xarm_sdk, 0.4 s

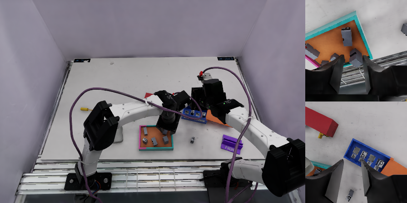R 318 -184 146, 72 25 -65, 19 -97 -16, 36. L 205 -50 81, 16 -10 -98, -38 -93 3, 40. Camera -172 7 881, 56 1 -83, -2 -100 -2
right.set_servo_cartesian([317.7, -183.9, 145.6, -166.1, -48.3, 0.6])
right.set_gripper_position(362)
left.set_servo_cartesian([204.8, -50.5, 80.7, 178.0, -10.9, -21.8])
left.set_gripper_position(400)

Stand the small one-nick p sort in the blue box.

right.set_gripper_position(363)
left.set_servo_cartesian([212.8, -44.6, 72.8, 179.5, -11.8, -20.1])
left.set_gripper_position(405)
